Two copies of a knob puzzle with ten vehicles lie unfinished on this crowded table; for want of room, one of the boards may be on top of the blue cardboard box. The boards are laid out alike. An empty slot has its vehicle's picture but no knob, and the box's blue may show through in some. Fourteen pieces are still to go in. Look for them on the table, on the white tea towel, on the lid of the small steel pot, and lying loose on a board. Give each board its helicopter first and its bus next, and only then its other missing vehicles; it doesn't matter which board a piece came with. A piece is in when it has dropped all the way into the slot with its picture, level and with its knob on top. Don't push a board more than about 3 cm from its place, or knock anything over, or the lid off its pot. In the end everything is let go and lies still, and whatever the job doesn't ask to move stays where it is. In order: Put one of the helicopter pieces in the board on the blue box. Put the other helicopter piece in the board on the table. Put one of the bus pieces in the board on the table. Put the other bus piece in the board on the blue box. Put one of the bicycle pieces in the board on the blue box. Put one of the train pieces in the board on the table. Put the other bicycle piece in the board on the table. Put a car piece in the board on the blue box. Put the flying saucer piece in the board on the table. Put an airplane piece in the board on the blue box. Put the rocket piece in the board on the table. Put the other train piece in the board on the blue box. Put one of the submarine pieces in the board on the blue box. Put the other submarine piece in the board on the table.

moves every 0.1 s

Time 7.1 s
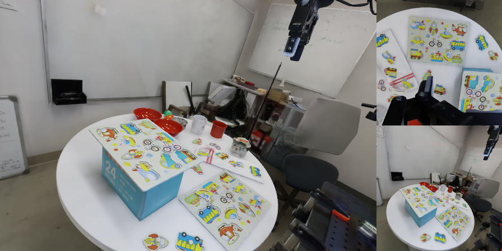C525 R561499362505600492437497423088e644411285

R494506507500500500460
R488511515501501500460
R481521523501501501460
R477529528501501500460
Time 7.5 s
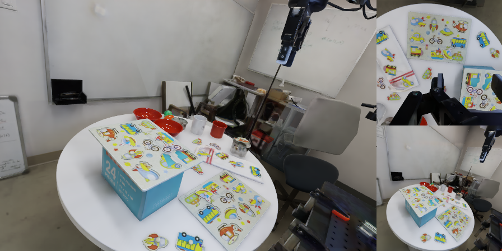C525 R559502365504600493437498423059e641411287

R475534532501502500467
R480526527500502500478
R480526528500502500488
R479526530
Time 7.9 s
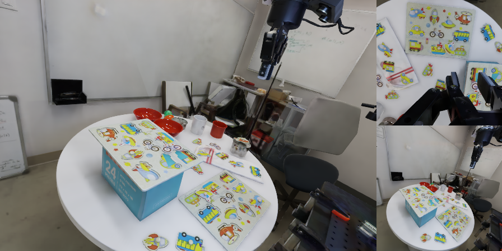C525 R553512371504600493436498423031e633410295

R477529532
R481523527
R480526527501501500500
R479528529
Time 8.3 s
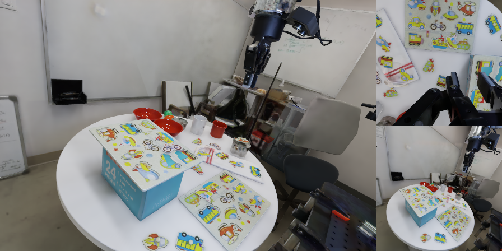C525 R548520377504600494436498423031e626411302

R477531531501502500500
R482525527
R481527528
R480529530501502500500
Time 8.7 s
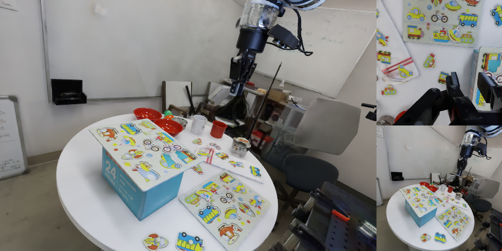C525 R543529383504600494435498424031e618413310

R477532532
R481526527
R480528527502502500500
R479530529
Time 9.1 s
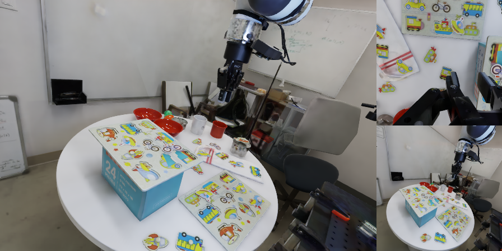C525 R538538389503600495435498424031e611417317

R477533531
R482527527
R481529528
R479530530502502500500
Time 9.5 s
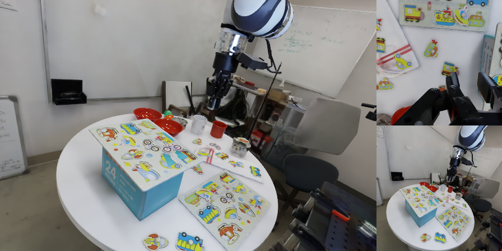C525 R533547395503600495434498425031e604422324

R477533532
R481527528
R480530528
R479532529501502500500
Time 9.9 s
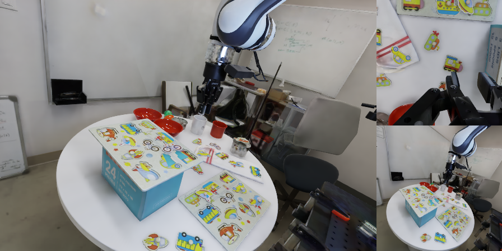C525 R528556401503600496434499425031e598428331

R477535532502503501500
R481529527502503501500
R480531527
R478532527
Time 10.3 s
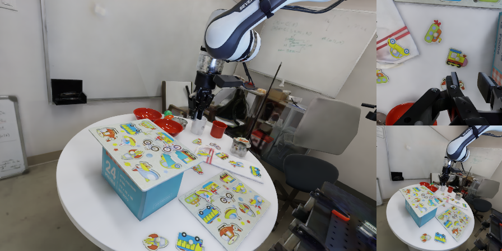C525 R523565407503600496433499425031e592436337

R476535530
R479529526
R478532526
R477535527502503501500
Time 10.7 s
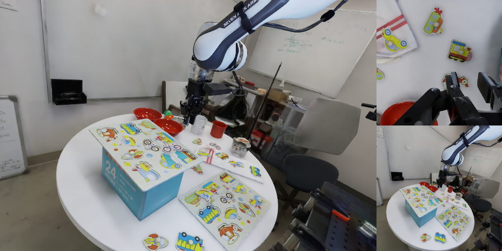C525 R518574412503600496433499426031e587445342

R475538529502503501500
R479531525502503501500
R479534524
R477536525
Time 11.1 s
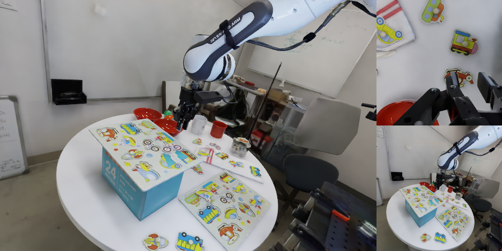C525 R514584417502600497432499426031e583455346

R475539526502502501500
R479532522
R479535520
R479535519
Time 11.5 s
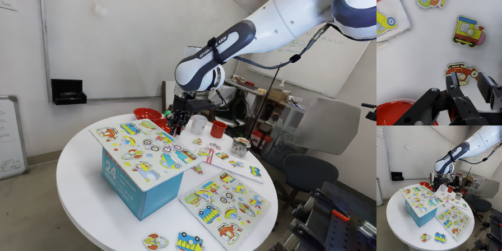C525 R509594422501600498432500427031e579467349

R479534517501503500500
R480532515
R484524511
R486520507
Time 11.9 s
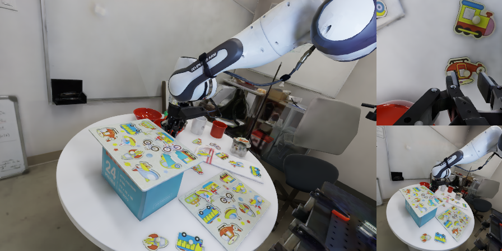C525 R505603425500600499431500428031e577478351

R488515505
R490513503
R491511502
R492510501500502499500
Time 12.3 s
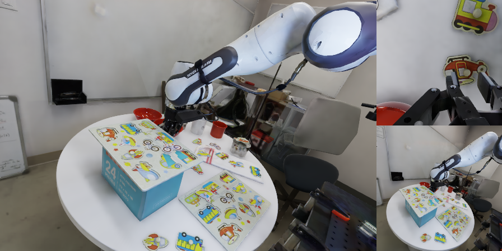C525 R503607426500600500431500428031e576483351

R493510501
R494509501
R494509501
R495507501
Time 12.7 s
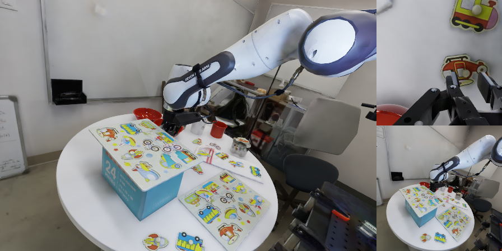C525 R501610425500600500431500428031e576487351

R496504501
R497502501
hold
hold
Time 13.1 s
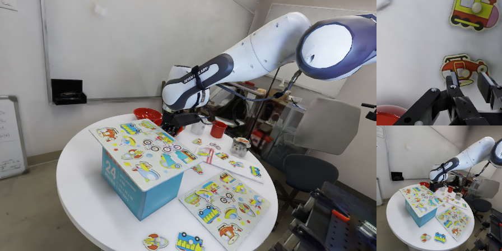C525 R501611426500600500430500428031e575489351

hold
hold
hold
R502501501
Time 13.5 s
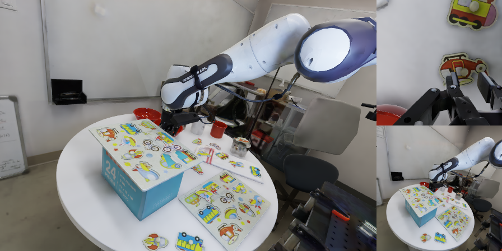C525 R500611426501600499430500429031e575490351

R502500501
hold
hold
hold
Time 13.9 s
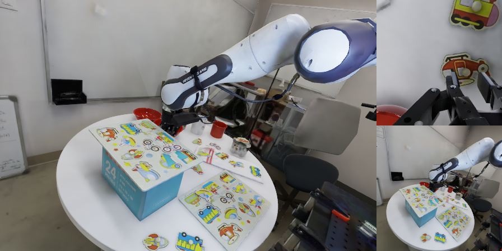C525 R501611426501600500430501429031e575490351

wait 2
R498505499
R496510499
R496512499
R496514500
R497514501
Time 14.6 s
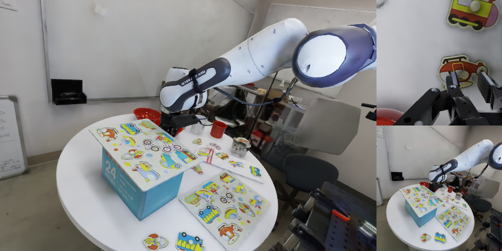C525 R500614425501600499430500429031e575493351

R498513502
R499512502
R499512502
R499512502
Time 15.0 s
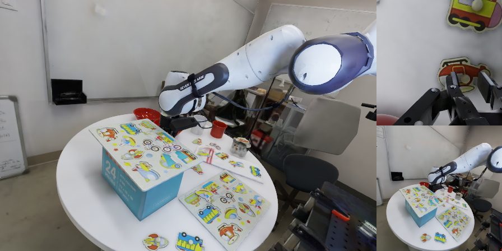C525 R500617425501600499430501429031e575496350

R499509502
R499506502
R499503502
R499502502
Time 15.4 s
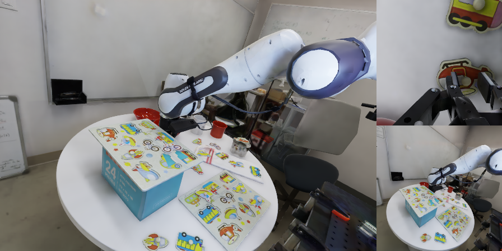C525 R500618425501600500430501429031e575498350

R499501502
R500501502
R500502501
hold
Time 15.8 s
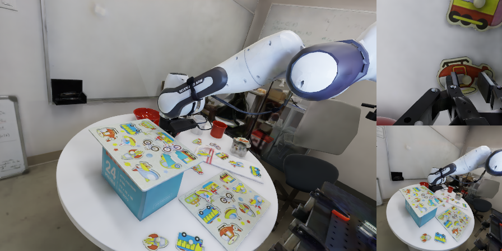C525 R499619425501600500430501429031e575499350

hold
hold
hold
hold
hold
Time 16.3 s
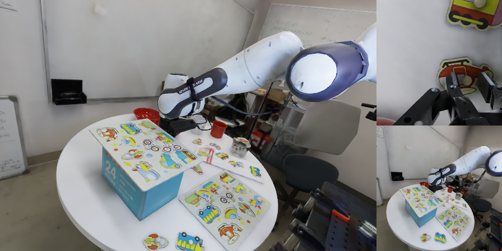C525 R499619426501600500430501429031e575499350

R501499500500500500470
R501499500500500500470
R501499500500500500473
R501499500500500500483
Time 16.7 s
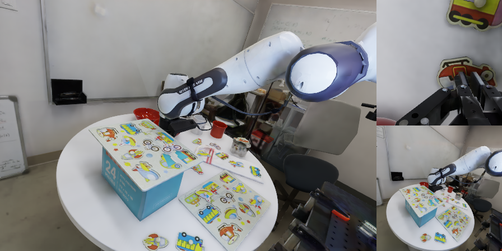C525 R499619426501600500430501429011e575499350

R501499500500500500490
R500499500500500500490
R500499500500500500490
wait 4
R500493500
R500486500
R502472501500497500490
R506460502500493500490
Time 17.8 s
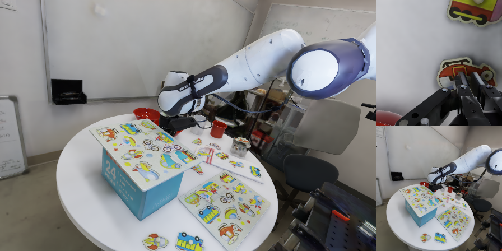C525 R499615427500600500430501429011e575496351

R509443502499487500490
R512431502499481499490
R512424497499477499490
R511421490498475498490
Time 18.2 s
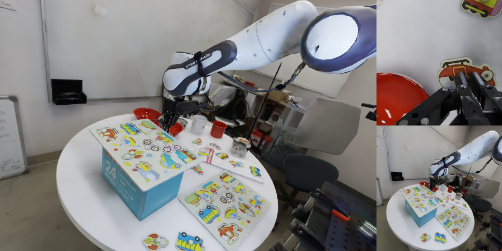C525 R499597431499600502442501419011e576482351

R505423479498473498490
R500426472498472498490
R491434462499472498490
R485440456499472498490
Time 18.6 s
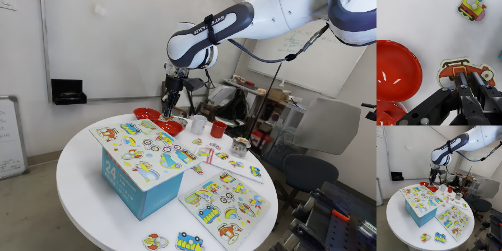C525 R496575426499600500463500407011e579466349

R482455454499475498490
R480466455500477498490
R480475458501479498490
R479483459501480498490
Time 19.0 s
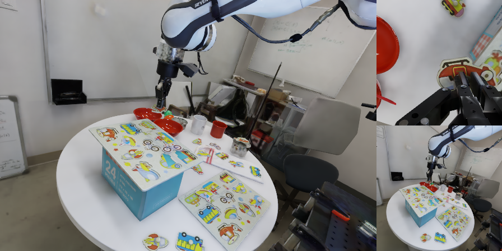C525 R487563413499600499482499402011e578459344

R478487460501480498490
R477488461501480498490
R476490461501480498490
R475490462502480498490
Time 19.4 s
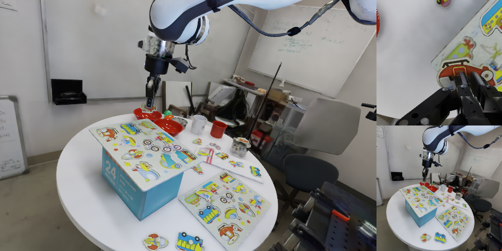C525 R479561401500600499499499400011e576457340

R473491463502480499490
R472493464502480499490
R470495465502481499490
R469497466502481499490
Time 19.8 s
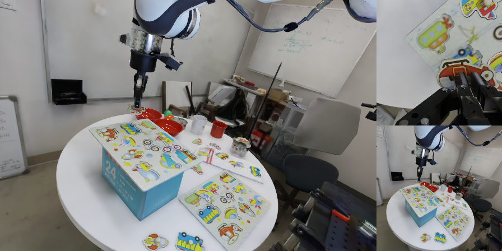C525 R471559389500600499516499401011e573457336

R468504467501481499490
R467512468501480500490
R467518472501481500490
R475517482502486500490
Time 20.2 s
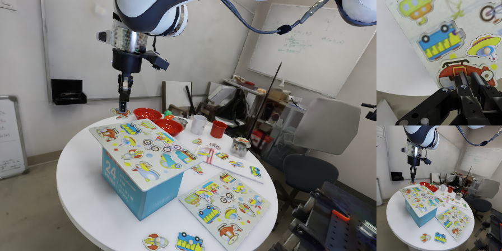C525 R463560378501600499531499405011e569460333

R480522490502486500490
R485523496502487500490
R487524498501487501490
R487522499501488501490
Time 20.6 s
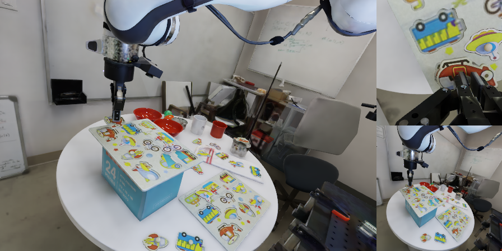C525 R461566375502600499541498409011e566465332

R486519499501489502490
R487512500502492502490
R487511501502492502490
R488510502502492502490
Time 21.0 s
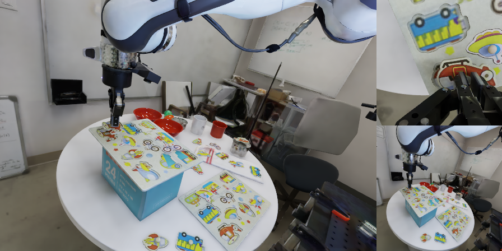C525 R461570374503600499546498411011e565468332

R488511502502492502490
R489512502502492502490
R490513502502492502490
R489511502502493503490
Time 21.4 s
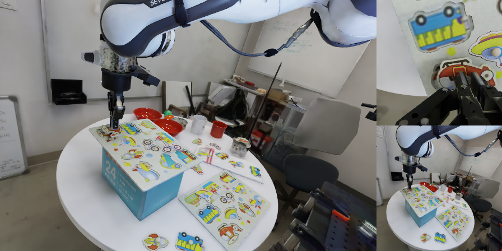C525 R461573374503600499550497413011e565469332

R489508502502494503490
R488505502502495503490
R488504502502496503490
R488503502502496503490
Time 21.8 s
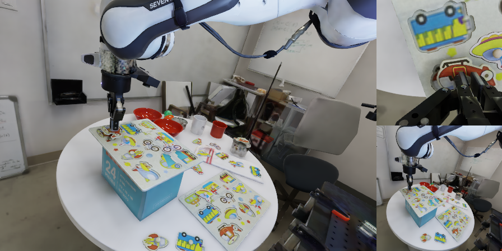C525 R460573374503600499551497414011e565470333

R489504502502497503490
R490504502502497503490
R493504502
R496502502
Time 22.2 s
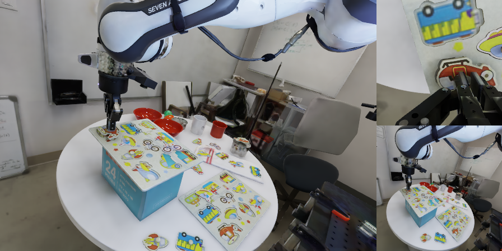C525 R458575375501600501554500416011e564472333

hold
hold
hold
hold
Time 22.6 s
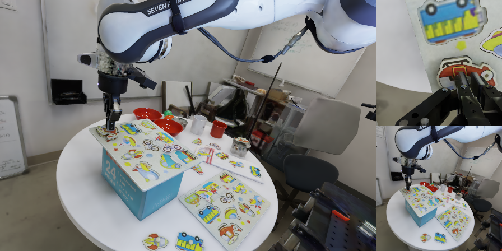C525 R457575375500600501554501416011e564472333

R502499499
R502500499
R502500499
R502500499
R502500499
R502500499
R502500499
R502500499
R502500499
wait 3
R501498500
R501498500
R499500500500501500490
R498502500
R498503500
R498504500
R498504500
R498504500
R498505500
R498505500
R498506500
R498506501
